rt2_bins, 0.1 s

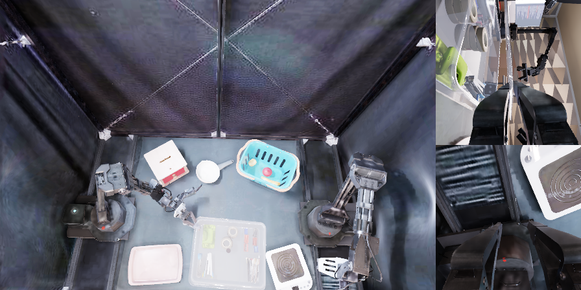R -186 -424 166, 1 0 -100, 18 98 0, 30. L -47 76 108, -57 -82 -8, -3 -7 100, 2. Camera -222 1 1250, 44 0 -90, 2 -100 1

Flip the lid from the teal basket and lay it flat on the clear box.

0 128 128 128 128 128 128 136 128 128 128 128 128 128 255
